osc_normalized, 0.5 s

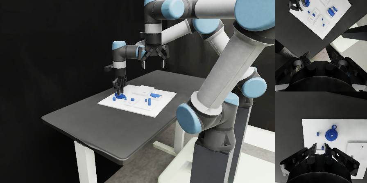R 610 171 72, 0 0 -100, 14 -99 0, 30. L 326 254 288, -4 1 -100, -67 -74 2, 85. Camera -154 1055 527, 54 -76 -37, -81 -58 0

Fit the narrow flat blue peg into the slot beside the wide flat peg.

[0.066, 0.035, -0.003, 0.000, 0.000, 0.000, 0.30, 0.000, 0.000, 0.000, 0.000, 0.000, 0.000, -1.00]
